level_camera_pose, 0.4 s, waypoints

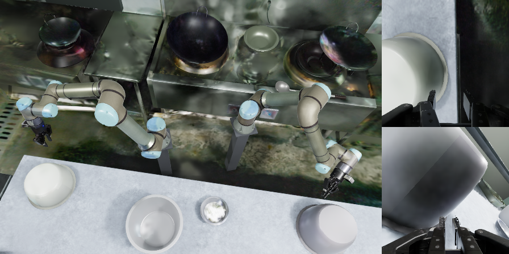R 791 1575 463, -62 35 -70, -69 -68 27, 13. L -874 1457 750, 3 96 -26, 20 25 95, 43. Camera 1676, 0 86 51, 100 0 0
R698894366438535430431432527013 L282864437503596474520525595043

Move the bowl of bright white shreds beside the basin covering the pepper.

R699882372440535428431432524070 L282864438503596474520525595043
